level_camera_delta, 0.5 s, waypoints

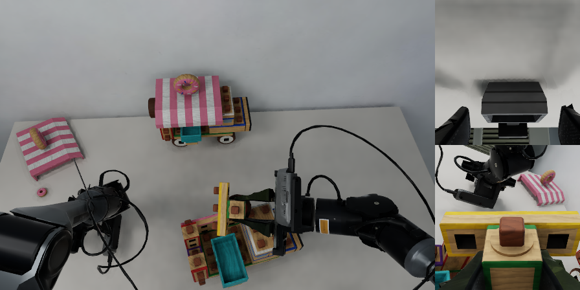R 45 571 225, -92 33 21, 5 -44 89, 31. L -365 771 256, -70 71 -3, 3 -1 -100, 58. Camera 800, 0 84 54, 100 0 0

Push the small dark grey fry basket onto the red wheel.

R500501499494504500469 L489511501500500500501
